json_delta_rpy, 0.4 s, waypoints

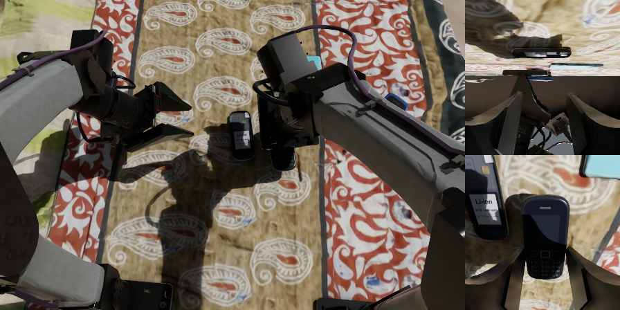R 311 -56 52, 31 9 -95, 16 -99 -4, 47. L 327 135 85, 10 -58 -81, 98 18 0, 52. Camera 57 -2 646, 35 6 -94, 8 -100 -4

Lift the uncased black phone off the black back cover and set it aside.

{"right": {"position": {"x": 1.3, "y": -9.2, "z": -16.1}, "rotation": {"roll": -4.8, "pitch": -1.9, "yaw": 0.0}, "grip": 0.03}, "left": {"position": {"x": 0.2, "y": -0.1, "z": 0.0}, "rotation": {"roll": 0.0, "pitch": -0.1, "yaw": 0.0}, "grip": 0.59}}
